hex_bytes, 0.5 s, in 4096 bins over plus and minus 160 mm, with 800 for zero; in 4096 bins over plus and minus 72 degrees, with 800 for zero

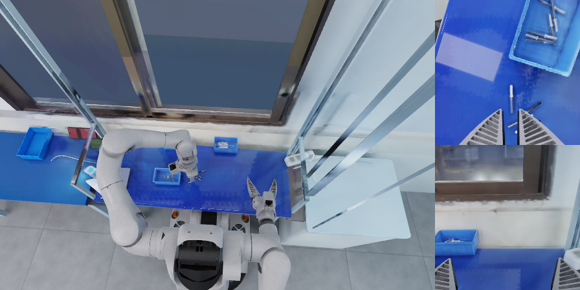R 234 1219 438, 3 39 92, 100 2 -4, 119. L -121 1338 496, 0 100 0, -28 0 96, 16. Camera 1415, 1 89 46, 100 -1 0

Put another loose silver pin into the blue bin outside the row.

80080080080080080001E8B580F9918088057F2DA1
